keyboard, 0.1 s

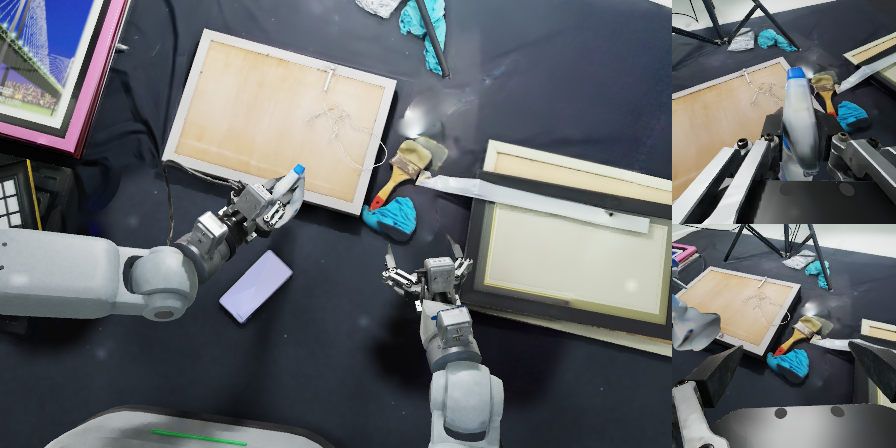R 142 1007 106, -13 59 80, 99 2 14, 101. L -81 1010 204, 55 57 61, 74 0 -67, 26. Camera 1246, 0 99 13, 100 0 0

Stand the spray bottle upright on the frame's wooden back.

L> a2 f1 w6 k1 e1 x26
